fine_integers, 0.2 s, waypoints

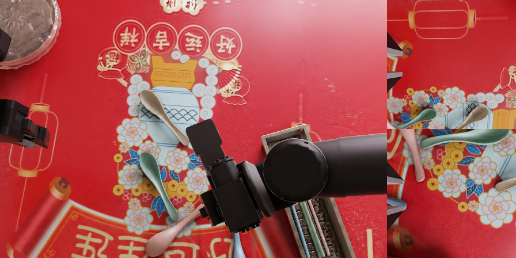R 237 -33 75, 2 0 -100, 45 -89 0, 30. L 319 302 162, 0 -25 -97, 0 -97 25, 21. Camera 151 17 851, 29 2 -96, 7 -100 0
23717,-3288,7513,30544,7339,308,2967,31860,30203,16185,28850,-29,-29,2123

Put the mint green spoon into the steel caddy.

25228,3595,7324,30648,6883,431,2997,31858,30193,16180,28859,-24,-32,2202
